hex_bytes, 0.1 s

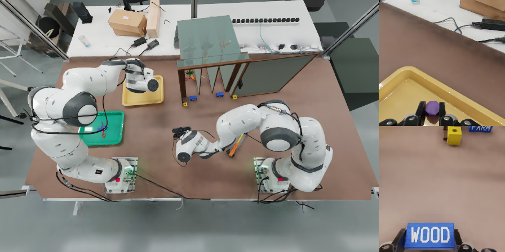R -59 1023 298, -6 78 62, 99 -4 14, 56. L -385 917 684, -49 63 60, 76 -1 65, 17. Camera 1051, -1 95 32, 100 2 0

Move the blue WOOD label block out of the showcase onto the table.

800800800800800800D28800800800800800800FFD
